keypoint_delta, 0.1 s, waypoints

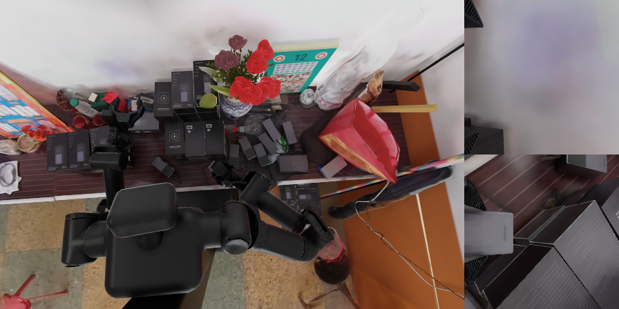R -74 1087 89, -44 83 34, 61 1 79, 49. L -489 961 431, 6 26 96, 100 1 -6, 103. Camera 1216, 0 99 15, 100 0 0

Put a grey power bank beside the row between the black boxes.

R484472495509498519484497489
